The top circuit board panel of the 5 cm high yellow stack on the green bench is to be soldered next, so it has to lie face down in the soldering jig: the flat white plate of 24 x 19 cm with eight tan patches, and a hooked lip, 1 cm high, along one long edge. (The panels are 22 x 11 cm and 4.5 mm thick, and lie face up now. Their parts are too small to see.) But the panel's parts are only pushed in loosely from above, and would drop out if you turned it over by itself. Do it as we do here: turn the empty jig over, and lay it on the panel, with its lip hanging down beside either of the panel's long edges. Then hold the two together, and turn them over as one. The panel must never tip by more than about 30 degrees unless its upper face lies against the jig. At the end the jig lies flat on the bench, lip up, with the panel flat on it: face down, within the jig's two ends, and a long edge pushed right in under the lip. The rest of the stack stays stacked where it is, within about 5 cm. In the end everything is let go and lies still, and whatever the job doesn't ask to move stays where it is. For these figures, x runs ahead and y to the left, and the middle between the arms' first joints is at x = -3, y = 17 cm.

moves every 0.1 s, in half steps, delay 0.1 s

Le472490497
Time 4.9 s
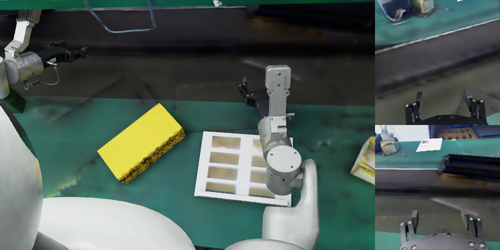C563 R517675362495529596600505504071e513664218 L392676403531559574592502461071e371661279

Le445478494
L495506497e434470492
L497506497e436466494
L497506497e439462497
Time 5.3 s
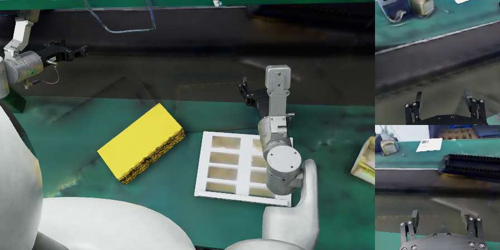C563 R517675362495529596600505504071e513664218 L392675403531559575592500461071e362656278

L498506499e440458499
L491510498500500506500e435448503
L483510498498498509500e431440504
L481512499498498509500e431434506
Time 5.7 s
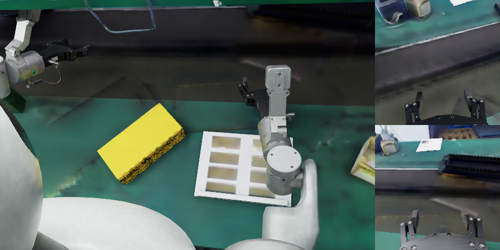C563 R517675362495529596600505504071e513664218 L394675403533558574591499459071e352649279

L484508500500498506500e432426509
L482512496497496503500e437422510
L481510497496494501500e441418511
L482510496498494501500e446414514
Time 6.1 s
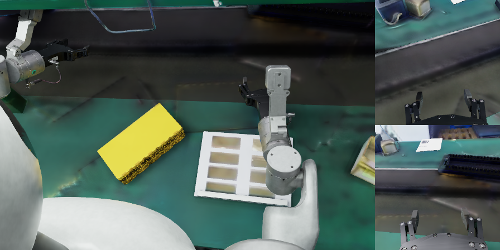C563 R517675362495529596600505504071e513664218 L394675403533558574591502458071e343639281

L481510497498494501500e455426512
L478510495496494501500
L481506497498494499500
L487506497
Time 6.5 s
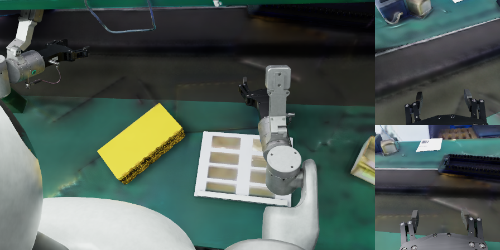C563 R517675362495529596600505504071e513664218 L393675403532559574591502459071e339632282

L491506498
L495506497
L496502499
hold
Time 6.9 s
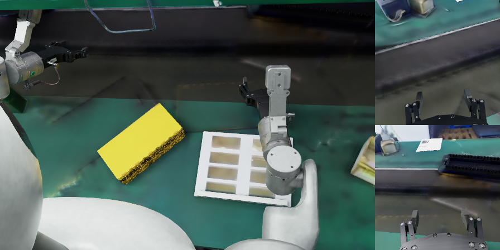C563 R517675362495529596600505504071e513664218 L392676403531559574592502460071e337630282

hold
hold
hold
hold
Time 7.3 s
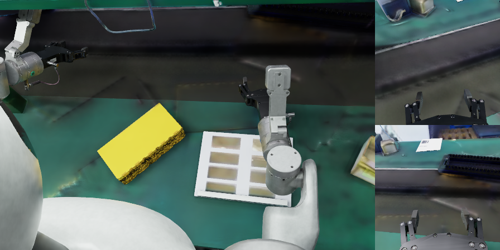C563 R517675362495529596600505504071e514664218 L392676403531559574592502460071e337629282

R496506486495492495460 L516506473497502503469
R491514473492484492460 L532512448495504503469
R493518467491482490471 L543518435495506503480
R498514478494488493490 L525512460497504503500
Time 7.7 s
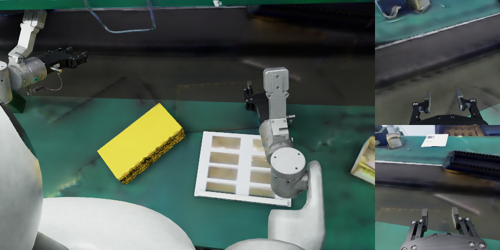C563 R515677358488533593599501513033e518662216 L396677395531561573591503459041e336628280

R498512478492488492500 L526512458494506502500
R493514473489484490500 L533514446495506503500
R494516469491482490500 L541516436495506503500
R496510478494488493500 L526512458496504501500
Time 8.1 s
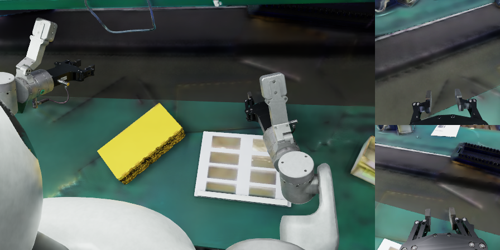C563 R514680353480540590597496524031e525660213 L402680386532564570590503456041e334627277

R496512478494488491500 L526512458494504502500
R492514471491484490500 L533514446495504503500
R495518466489482488500 L543516435495508503500
R499512480492488494500 L528514456494506502500
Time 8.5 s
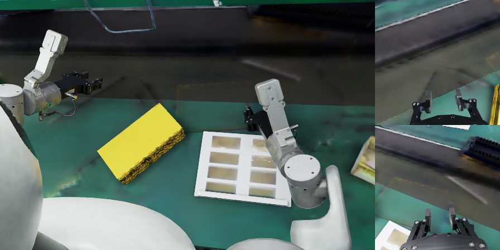C563 R512683347473546584594492534031e531656211 L408682376532567567588504454041e333627275

R499512480494488493500 L526512458495504503500
R492514471492484492500 L533514446495504503500
R493518467489482488500 L546518432494506502500
R497510480494488491500 L530512455496504501500
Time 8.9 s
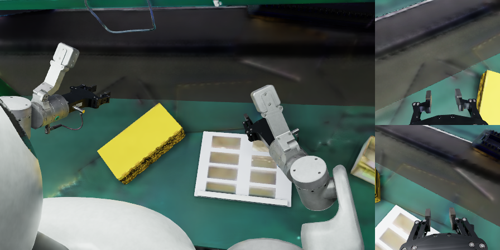C563 R511685342467553578589490545031e537653210 L414684367532570564587505452041e333628273

R496512476494486491500 L534512458492508502500
R491516465489480488500 L543516452491510506500
R496516468489482488500 L546512455493510504500
R495518464489478488500 L552514462487512507500
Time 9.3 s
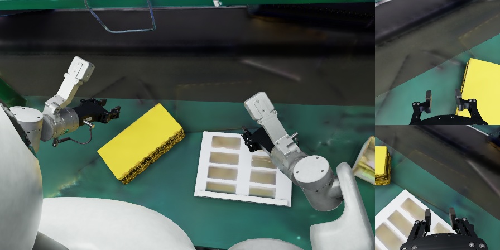C563 R509688337462559572583488554031e543649210 L419687359532574559585505447041e335631273

R490524455486474485500 L561518465482516511500
R497516472493484487500 L549506483491512504500
R492516469491482490500 L544508495489512507500
R486522454486474487500 L556518492479518516500
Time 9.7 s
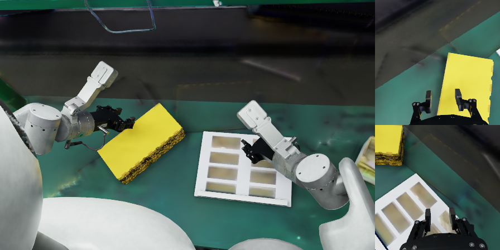C563 R508691330458567561573486566031e551643211 L429691353532582548579505439041e342638280

R487526450483470484500 L573514495477522514500e567522590
R486526448483468484500 L576514497479524514500e562492602
R489524451485470483500 L566516501482524517500
R489524451485470483500 L568516499479522516500
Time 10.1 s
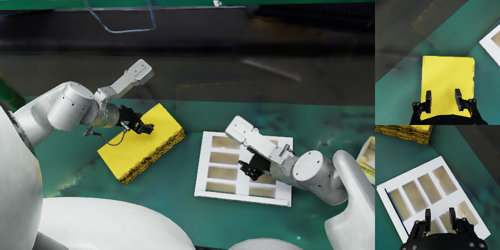C563 R505697318454579541554488583031e560636216 L444697349527593525567501426041e354639297

R487524452485470483500 L538506504490512511500e534446576
R490522453485470483500 L511496512501504504500e506460538
R489520457486472485500
R491516467491476488500
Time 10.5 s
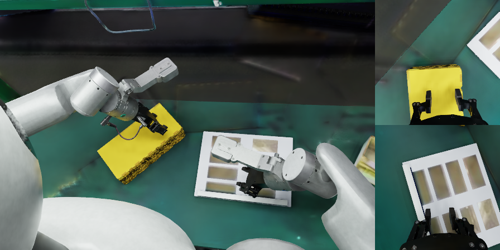C563 R502703307457588521534494594031e566631222 L449697350524595519563500422041e360632309

R494510477494482491500 Le495472514
R496504486497490495500 Le494464518
R497504490497492495500 L495496503
R498508484494490493500 L499500498
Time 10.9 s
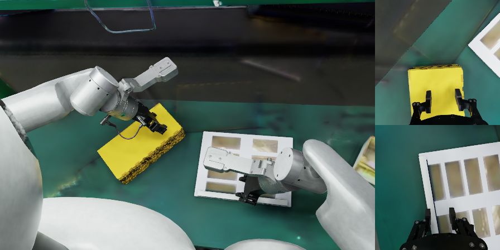C563 R501705303459590514524496597031e569630227 L448697350524595520563500422041e359628311

R497506488497490495500 Le496464518
R497504490497492497500 Le497456521
R497506488497492497500 L495496505
R499506488497492495500
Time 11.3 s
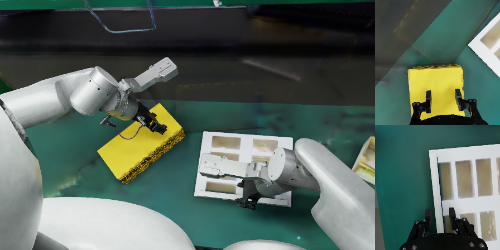C563 R500706301461592509519498598031e569630229 L449697350524595520563500422041e359625313

R499506488497492495500
R499502496 Le500466516
Le500470515
Re506494507 L497498503
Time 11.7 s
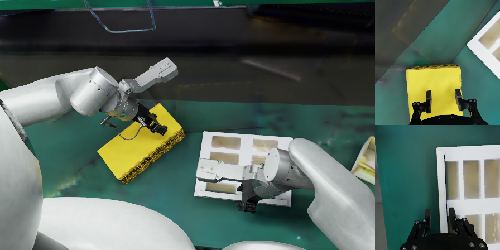C563 R500707299463593506515500599031e569630231 L449697350524595519563500422041e359622314

Re506492507
hold
hold
hold
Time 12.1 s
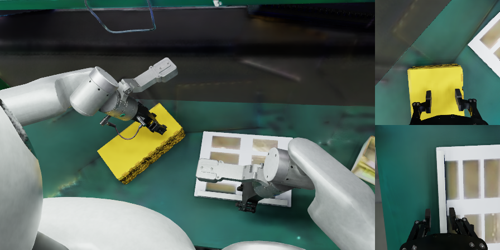C563 R500707299463593506514500599031e570630231 L448697350524595519563500422041e359621314

hold
hold
hold
hold
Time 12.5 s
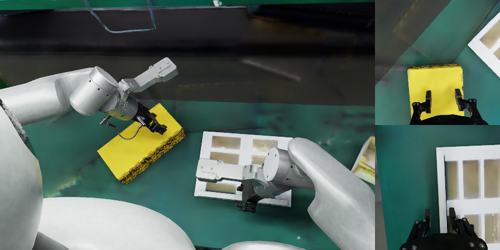C563 R500707299463593506514500599031e569630231 L449697350524595519563500422041e360621315

R502524506 L510508514499500502500
R501544510 L517514526
R499542511 L517514526
R498524507 L514514523499500502500e529480523
R499512502 L514512521e530472527
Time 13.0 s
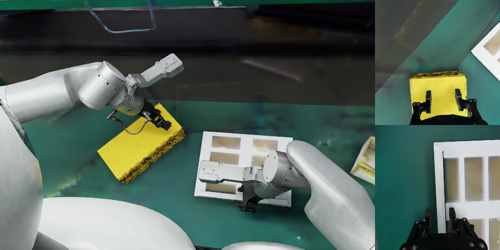C563 R500713300463593505514500599031e568633232 L451700354523596518563499422041e363621317

R500508500 L511506526501500504500
R500508500 L509508520
R500506500 L509506512
R498508501 L504510507e513484511
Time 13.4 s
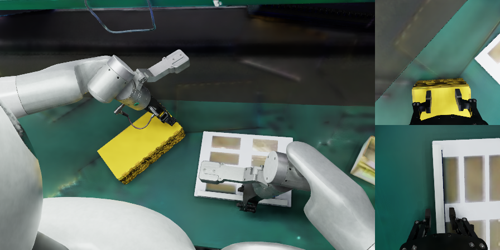C563 R500715300463593506515500599031e568634232 L454702358522596518563500422041e368617321

R498510501 L501514504e511480512
R498508501 L499510504
L501510502
L501510502
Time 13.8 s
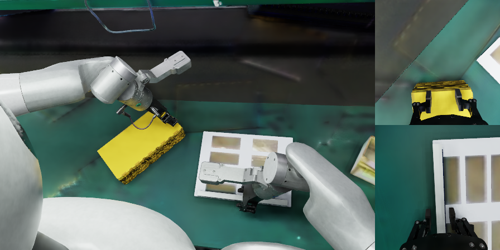C563 R500716300463593506514500599030e567634232 L454704358522596518563500422041e369616322

L500508500
L500506500e505494505
L500504500e505492505
L500504500
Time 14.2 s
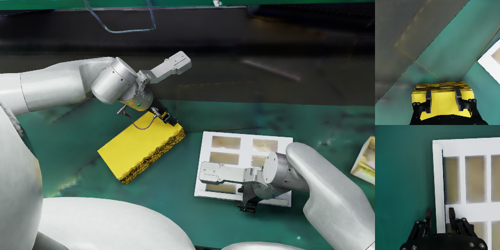C563 R500716300463593506514500599030e567634232 L454704358522596518563500422040e369615322

L500504500
L500504500
L499504498
L499504498
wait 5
L498506499
L498508499
L498508499
L498508499
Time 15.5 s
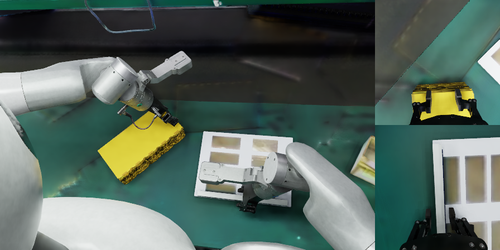C563 R500716300463593506514500599030e567634232 L455704359522596518563500422040e370615322

L498506499
L498506499
L498508499
L498508499
L497506497
L495506497
L495506497
L497506497
L497506497
L497506497
L497506497
R500500500 L502498501
R500498500 L508488506
L519490518
L529494525
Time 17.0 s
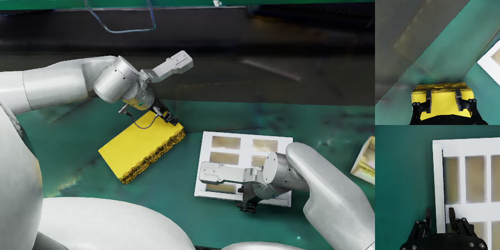C563 R500716300463593506514500599030e567634232 L456704359521596517563500422040e371615323

R500500500500500500470 L522504519e530488513
R500500500500500500470 L511510512e519488510
R500500500500500500482 L500506506
R500500500500500500488 L499498502
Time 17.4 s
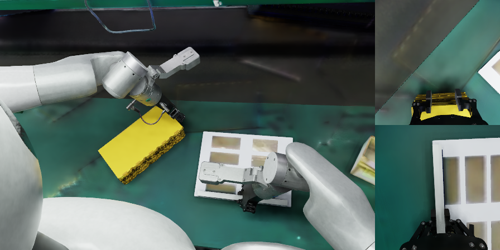C563 R500716300463593506514500599013e567634232 L459706362521596517563500422040e375613325

R500500500500500500487 L485494491
R500500500500500500487 L475494482
L470496479
L471496477
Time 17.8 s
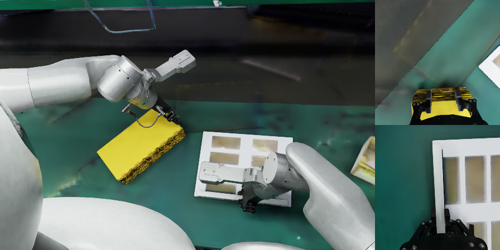C563 R500716300463593506514500599013e567634232 L456705359522596518563500422040e372613324

L471498477e475486492
L474498478e475486492
R500496500 L470496479
R500490500 L470496479
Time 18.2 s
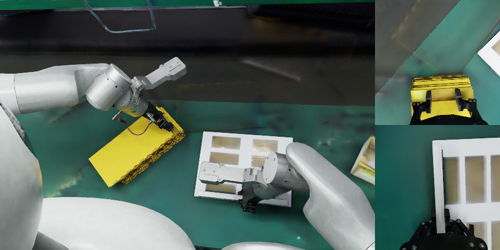C563 R500716300463593505514500599013e568634232 L450705354522596518563500422040e366611322

R500480500 L485496491
R500476500 L501496502
R501466502 L508482508
R501458502e517472508 L512470513
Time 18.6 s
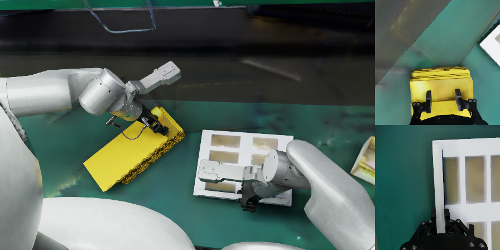C563 R500711300463593505515500599013e569632232 L448705352521596517563500422040e363610320

R501452502e519468510 L497444503
R505450505 L478424485
R503470503 L483448490
R503490503 L497480503
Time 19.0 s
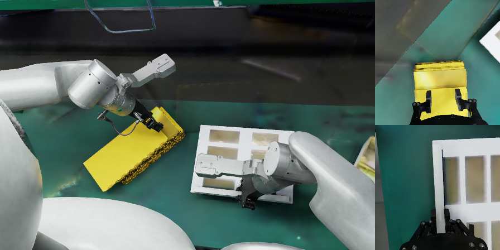C563 R500702300463593505514500599013e571628233 L446694351521596517563500422040e360606320

L501494502
L501494502
L501494502
L501496502
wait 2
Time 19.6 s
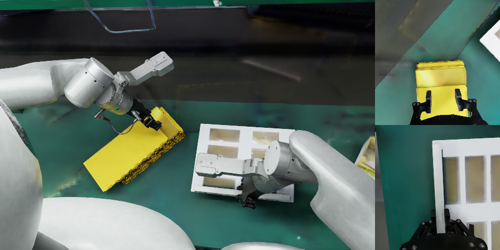C563 R500702300463593505514500599013e572627234 L446694351522596518563500422040e359605319

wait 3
R492476508500490500490 L493494496512510499500
R484452517500480500490 L483488492524520496500
R478442528502476501490 L479488485527522493500
R477442531502476501490e505494561 L477490483527522493500
R479450530504476501490e505492565 L478492481526522495500
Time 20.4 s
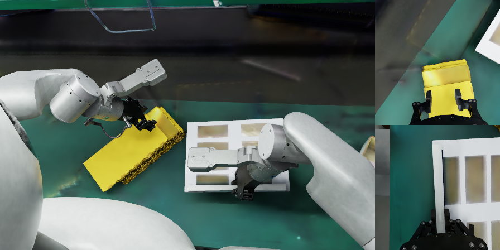C563 R497694302462593498501502600013e572628241 L443690351529590532552514415040e352604314

R486458533506476498490 L478494481526522495500
R481470532504476499490 L478492481525522493500
R475478529502474501490e500482570 L477492483525522493500
R479482530502474499490 L478490485526522495500
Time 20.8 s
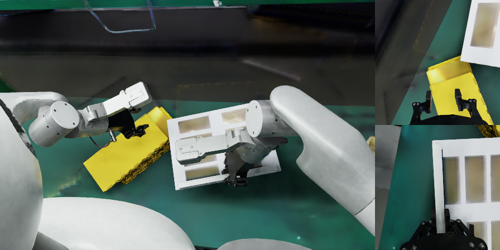C563 R492686306463592491480502598013e571627254 L439687349541579546536533412040e341603303

R484484533504476499490 L477492483526522495500
R479484530504476499490 L478490485528522495500
R478486528502474499490 L475492484526522495500
R487490520502484499490 L478494485525522493500
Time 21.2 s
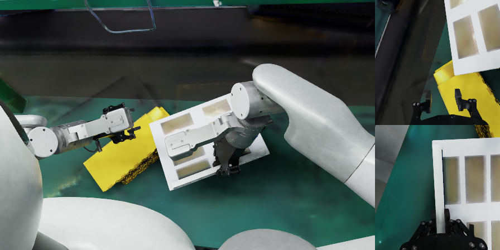C563 R488684311465592485463501593013e571622266 L435684346553566553522550416040e334601293

R497494513 L480494487525520493500
Re506472509 L485502489526520495500
Re507466511 L493510489526520495500
R508498506 L497514490526520495500
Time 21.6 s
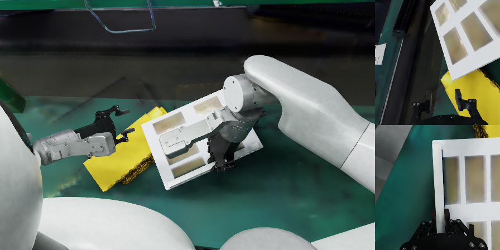C563 R487683312466593485461500592013e571618270 L434681345565551556511567427040e330601286

L501514489526522495500e498520494
L504516491526522495500e502522499
Re506466509 L500516492526520495500
Re507462511 L504514491526522495500
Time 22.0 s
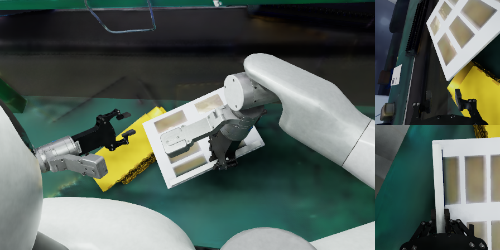C563 R487684312465592484461501592013e571616271 L435682343576535554503581442040e331604286

R506496507 L506514490526524495500
L506514490528524495500
L506514490528522495500
Re504470507 L506516490526522495500
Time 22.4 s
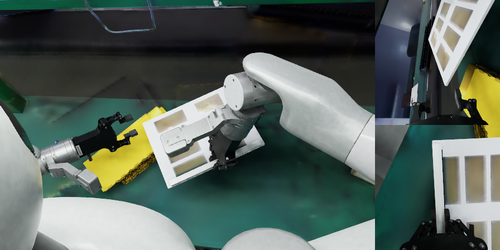C563 R487683313466593485461500592013e572612272 L437683342587521546499592461040e334608291

Re504468507 L506516490526524495500e515530519
R505498505 L506514490526524495500e517530518
L507512494528522495500
L508512492528522495500
